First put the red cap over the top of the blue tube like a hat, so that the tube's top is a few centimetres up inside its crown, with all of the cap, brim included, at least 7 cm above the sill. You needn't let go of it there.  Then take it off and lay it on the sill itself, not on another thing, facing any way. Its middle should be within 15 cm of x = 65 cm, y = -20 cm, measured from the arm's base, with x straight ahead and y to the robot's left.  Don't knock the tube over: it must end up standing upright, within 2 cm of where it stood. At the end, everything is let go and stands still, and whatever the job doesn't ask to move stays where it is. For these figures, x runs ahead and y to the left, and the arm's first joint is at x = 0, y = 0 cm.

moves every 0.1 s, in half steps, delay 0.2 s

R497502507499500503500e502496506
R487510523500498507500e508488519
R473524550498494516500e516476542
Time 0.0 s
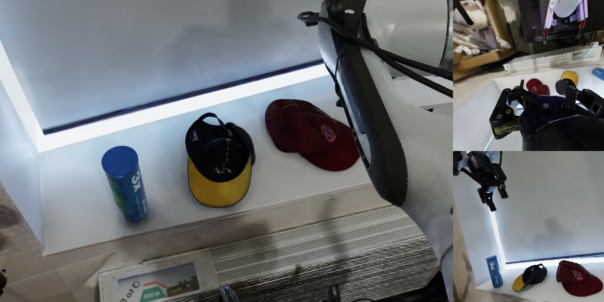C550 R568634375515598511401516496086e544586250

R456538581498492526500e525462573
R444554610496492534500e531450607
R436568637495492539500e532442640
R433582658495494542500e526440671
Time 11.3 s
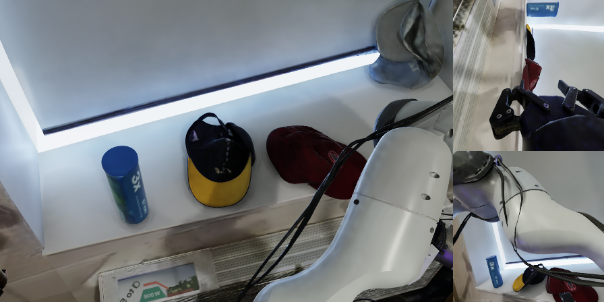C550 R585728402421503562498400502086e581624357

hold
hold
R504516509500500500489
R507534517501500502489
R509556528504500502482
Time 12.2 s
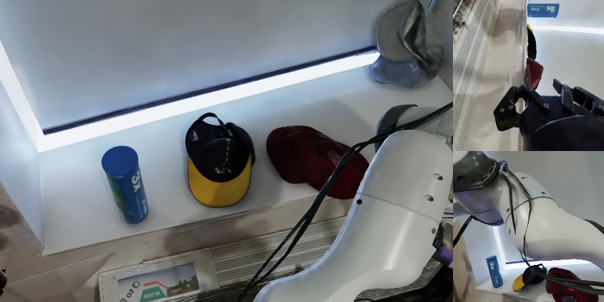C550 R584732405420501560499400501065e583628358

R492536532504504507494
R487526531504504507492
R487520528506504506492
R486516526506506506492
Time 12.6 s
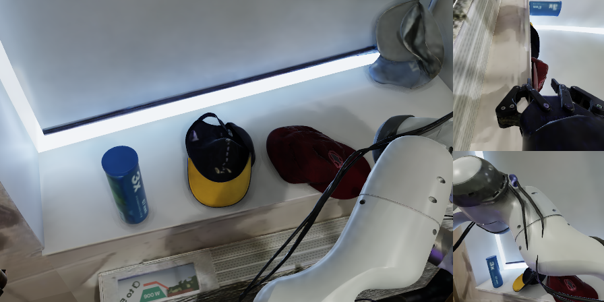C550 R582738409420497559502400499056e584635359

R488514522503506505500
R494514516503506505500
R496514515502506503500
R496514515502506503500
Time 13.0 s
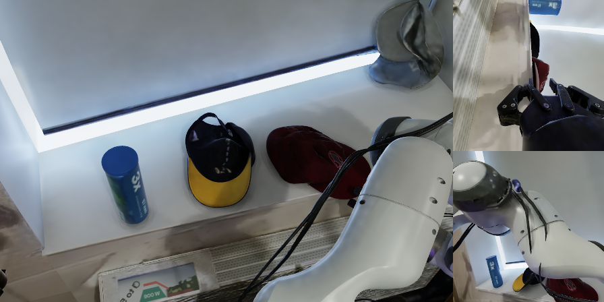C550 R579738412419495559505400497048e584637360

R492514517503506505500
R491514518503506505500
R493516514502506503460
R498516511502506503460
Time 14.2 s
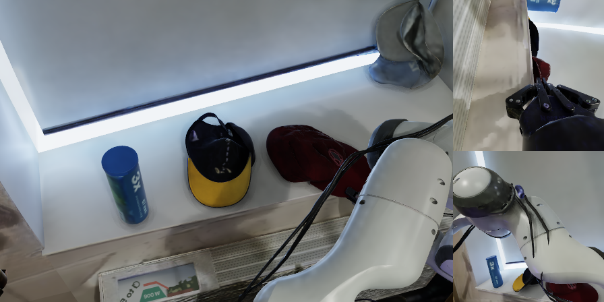C550 R577739415421490560508401494006e584639361

R503508501
R503508501
R503508501
R502508499
R502508499
R502508499
R502506499
R499504498
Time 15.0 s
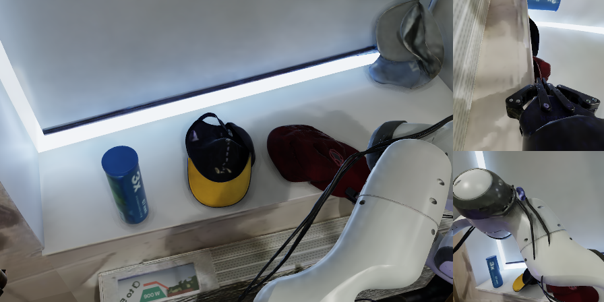C550 R577740415421490561508401494006e584640361

R499502498
hold
R496500498
R496500498
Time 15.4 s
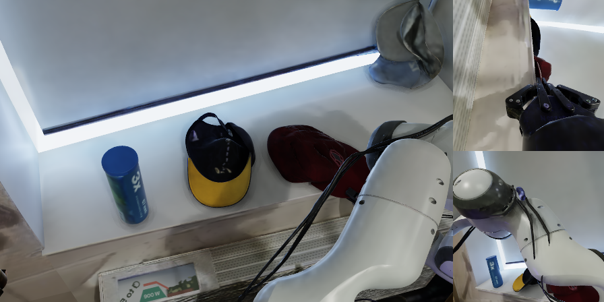C550 R577740415421491561507400494007e583640361

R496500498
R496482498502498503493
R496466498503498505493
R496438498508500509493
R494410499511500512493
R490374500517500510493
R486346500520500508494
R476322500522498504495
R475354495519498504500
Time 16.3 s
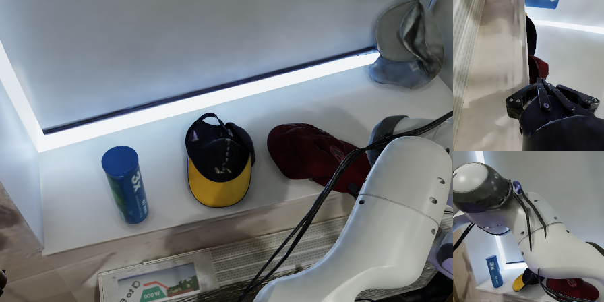C550 R578733416422488562508401492004e583635360

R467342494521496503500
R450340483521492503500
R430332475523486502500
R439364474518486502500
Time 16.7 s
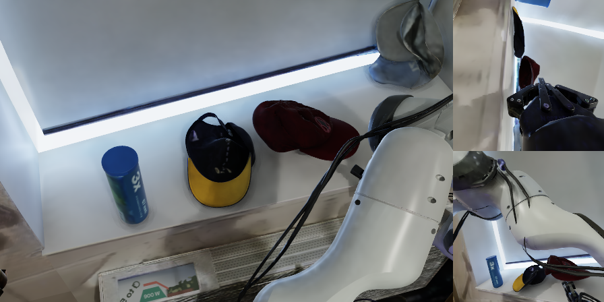C550 R577717418422487562506401486000e579622357

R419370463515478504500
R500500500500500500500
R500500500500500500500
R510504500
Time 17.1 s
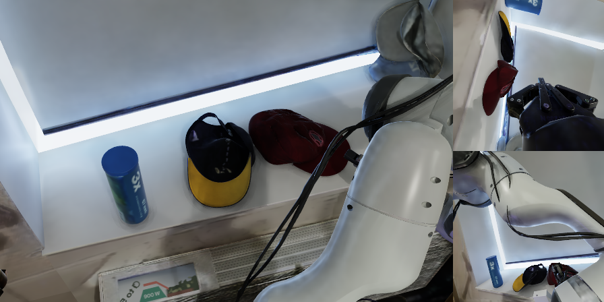C550 R569703417419486556505402482000e573611354

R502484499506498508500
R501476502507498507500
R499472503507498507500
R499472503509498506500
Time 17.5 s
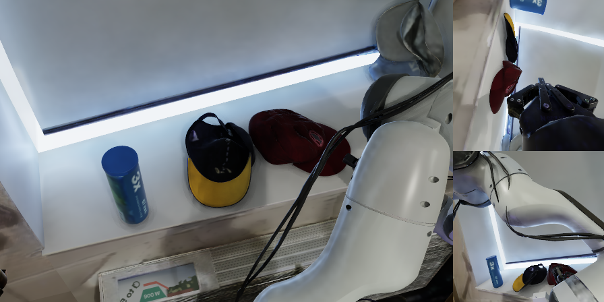C550 R570706416419490558502401486000e573611354

R497468509506496498520
R495466513502494489520
R489464519498490475537
R482464524491488462529
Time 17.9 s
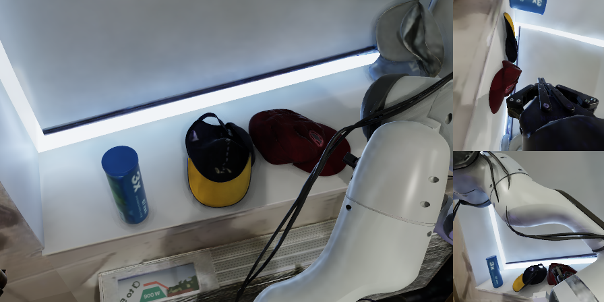C550 R570706417419490558502401485007e572610354

R475460524489484455540
R471456522486484451533
R469456518484484451540
R468458514484486451536
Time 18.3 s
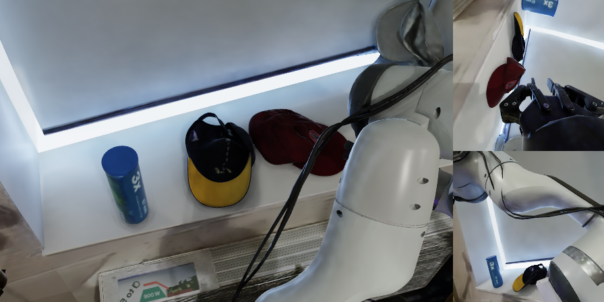C550 R569704422416508554484402488040e565603351

R466466514485488452533
R465472516485488452524
R462482523485486452516
R460490530485486452508
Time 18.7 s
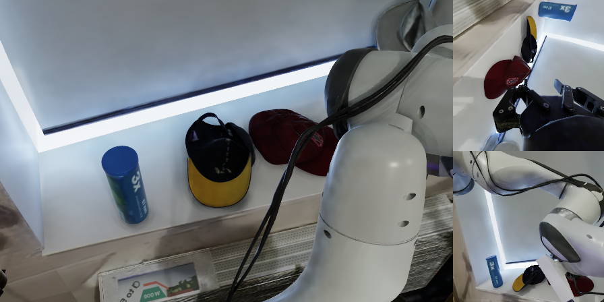C550 R567700428419534548459409495074e555592344

R457498536485486452500
R458502541484486451500
R461504546484486451500
R464502551484484451500
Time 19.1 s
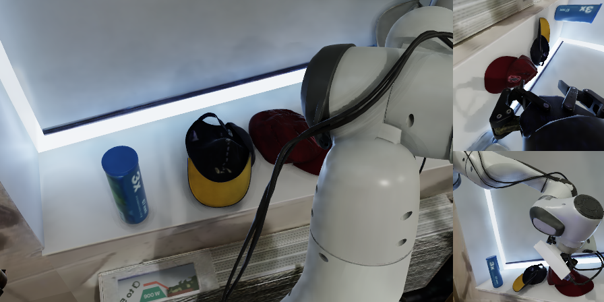C550 R561701434428557540437422499086e547587338

R466502554484484451500
R469504557483484449500
R470508559484486448500
R472512562484486448500
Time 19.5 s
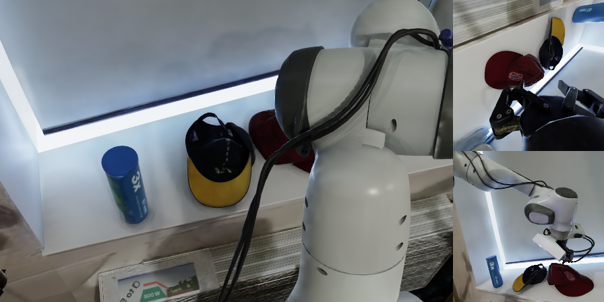C550 R555702442444577531420441500086e540585337

R473516564481486447500
R478520561483486449500
R489518548486490461500
R493518543488490465500
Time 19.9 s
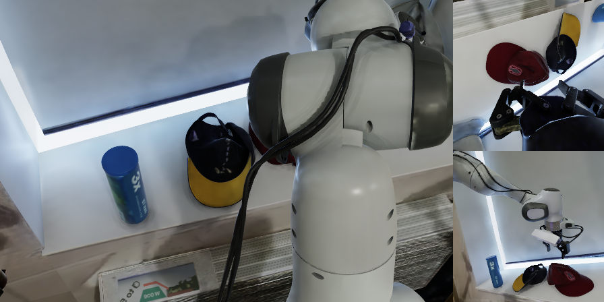C550 R549702450463590522407462499086e532587339

R501516538489492469500
R502512535490492471500
R498510533489492473500
R500508524491494480500
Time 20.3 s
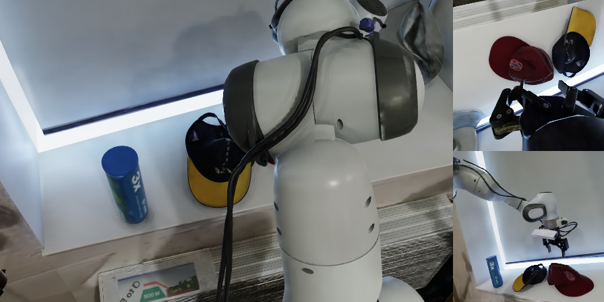C550 R546704456477596516403477497086e526590343

R499508520492494481500
R500508517490494482500
R500508517490494482500
R498508518490494482500
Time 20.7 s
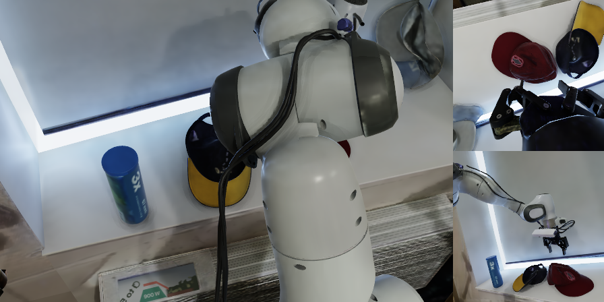C550 R545705459486598514401486496086e522593345

R497508514490494482500
R498506508491494487500
R499504503492494491500
R503502501491496494500
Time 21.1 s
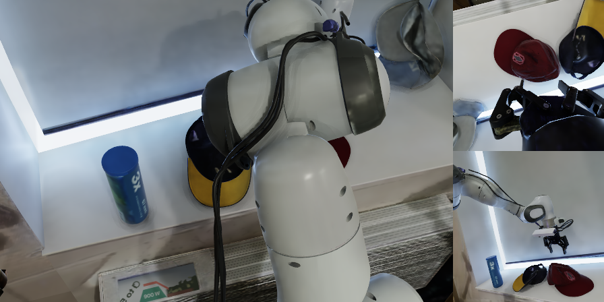C550 R544706462492599513400492495086e520595347

R505502497492496496500
R504502495492496496500
R503502493492496496500
R501502497493498497500
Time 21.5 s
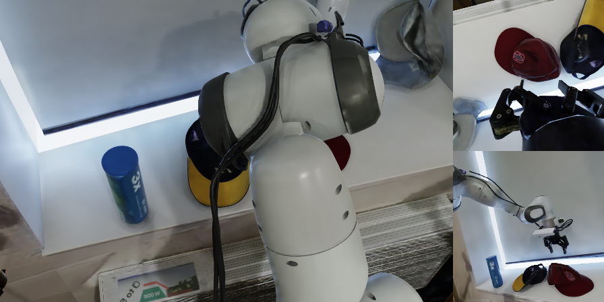C550 R544706462493599512400494494086e519596347

hold
hold
hold
hold
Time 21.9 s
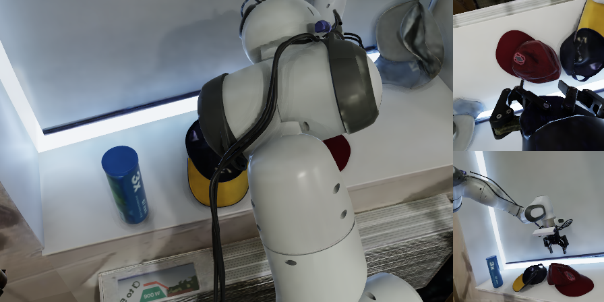C550 R544706462495599509400495493086e518597348

hold
hold
hold
hold
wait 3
